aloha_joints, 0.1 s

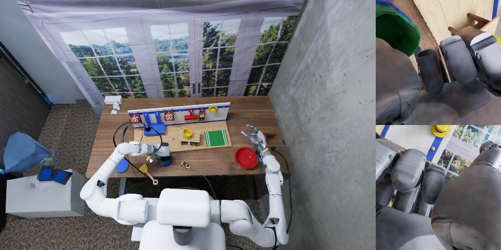R joints -79 -43 22 -106 39 -5 16, 540 -377 267, 50 85 -14, -77 51 37, 79, tips -66 -113 244, -65 -206 244, -21 -128 155, -1 -126 152, 16 -134 143. L joints 41 61 22 -110 70 -56 -9, 441 153 81, 38 16 -91, 42 -91 2, 76, tips -82 130 217, -84 222 215, -33 154 119, -11 157 116, 4 170 108. Camera -157 -15 1381, 55 0 -83, 1 -100 0
[0.724, 1.056, 0.382, -1.911, 1.219, -0.981, -0.154, 0.81, -0.082, 0.130, 0.217, -0.084, 0.222, 0.215, -0.033, 0.154, 0.119, -0.011, 0.157, 0.116, 0.004, 0.170, 0.108, -1.374, -0.749, 0.391, -1.859, 0.679, -0.090, 0.283, 0.83, -0.066, -0.113, 0.244, -0.065, -0.206, 0.244, -0.021, -0.128, 0.155, -0.001, -0.126, 0.152, 0.016, -0.134, 0.143]

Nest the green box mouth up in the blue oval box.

[0.730, 1.045, 0.391, -1.902, 1.242, -0.975, -0.139, 0.36, -0.083, 0.130, 0.217, -0.084, 0.222, 0.215, -0.033, 0.154, 0.119, -0.011, 0.157, 0.116, 0.004, 0.170, 0.108, -1.374, -0.749, 0.391, -1.859, 0.679, -0.090, 0.283, 0.85, -0.066, -0.114, 0.244, -0.065, -0.205, 0.245, -0.021, -0.128, 0.155, -0.001, -0.126, 0.152, 0.016, -0.134, 0.143]
